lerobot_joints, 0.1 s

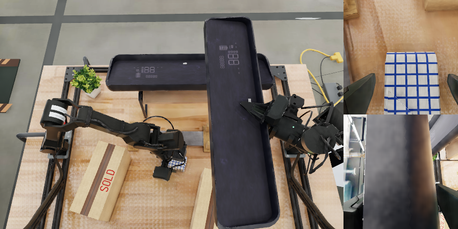R joints 38 60 68 -34 68 110, -16 -172 395, 55 82 -15, -2 -16 -99, 54. L joints -5 115 71 -18 6 9, -58 -1 33, -14 -47 -87, -96 27 1, 76. Camera -305 13 1015, 41 0 -91, 0 -100 0
{"right_j1.pos": 38.0, "right_j2.pos": 59.8, "right_j3.pos": 68.4, "right_j4.pos": -34.1, "right_j5.pos": 68.0, "right_j6.pos": 109.7, "right_grip.pos": 66, "left_j1.pos": -5.4, "left_j2.pos": 114.8, "left_j3.pos": 71.3, "left_j4.pos": -18.3, "left_j5.pos": 6.0, "left_j6.pos": 8.9, "left_grip.pos": 93}

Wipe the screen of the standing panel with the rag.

{"right_j1.pos": 38.0, "right_j2.pos": 59.8, "right_j3.pos": 68.4, "right_j4.pos": -34.1, "right_j5.pos": 68.0, "right_j6.pos": 109.7, "right_grip.pos": 49, "left_j1.pos": -3.6, "left_j2.pos": 106.0, "left_j3.pos": 67.5, "left_j4.pos": -18.7, "left_j5.pos": 6.9, "left_j6.pos": 8.8, "left_grip.pos": 93}
